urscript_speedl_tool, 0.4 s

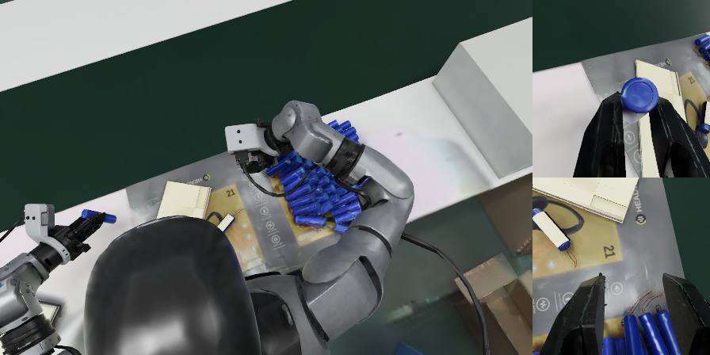R -53 638 289, -58 82 -5, -18 -7 98, 39. L -347 654 177, 40 50 77, 87 -46 -15, 18. Camera 764, -2 93 37, 100 2 0

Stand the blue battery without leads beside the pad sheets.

speedl(in_tool([-0.098, 0.013, -0.011, 0.09, -0.56, -0.01]), a=5) # right
rq_move(126) # right
speedl(in_tool([-0.063, -0.081, -0.025, 0.40, -0.14, 0.30]), a=5) # left
rq_move(255) # left
